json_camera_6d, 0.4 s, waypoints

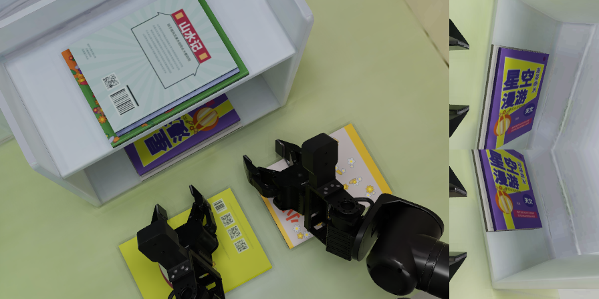R 67 10 1057, -54 -51 67, 84 -39 39, 63. L -80 90 1040, -23 -67 70, 85 -49 -19, 63. Camera 1086, 0 -21 -98
{"right": {"position": [0.067, 0.010, 1.057], "rotation": [-0.064, -0.772, -0.633, 0.837, -0.386, 0.387], "gripper": 0.063}, "left": {"position": [-0.080, 0.090, 1.040], "rotation": [-0.473, -0.555, -0.685, 0.852, -0.487, -0.194], "gripper": 0.063}}

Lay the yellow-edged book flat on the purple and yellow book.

{"right": {"position": [0.192, 0.014, 1.054], "rotation": [-0.070, -0.768, -0.637, 0.850, -0.380, 0.365], "gripper": 0.062}, "left": {"position": [0.041, 0.099, 1.036], "rotation": [-0.434, -0.608, -0.665, 0.894, -0.380, -0.236], "gripper": 0.062}}
